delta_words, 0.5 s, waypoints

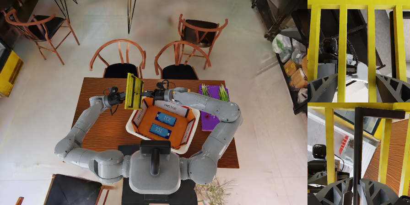R -92 1021 593, -95 24 22, 31 87 38, 10. L -129 952 560, 95 -29 14, -21 -89 -39, 42. Camera 1305, -1 89 47, 100 2 0

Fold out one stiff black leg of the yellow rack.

R right 22 down 10 away 1 tipaway 2 ccw 10 tipleft 21 close 10 L down 1 tipaway 0 close 12
